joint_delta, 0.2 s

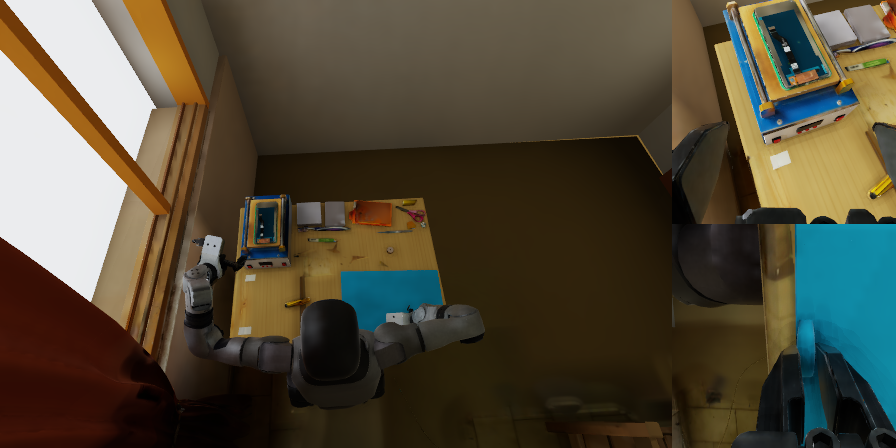R joints -63 -97 117 -22 28 -3 24, 91 -213 15, -10 38 -92, 99 -6 -13, 9. L joints -30 78 28 -9 -44 85 -46, 297 279 250, 71 -30 -63, -36 -93 4, 81. Camera -141 3 1169, 49 -3 -87, -6 -100 0

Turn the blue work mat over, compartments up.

R456428482428496536547491
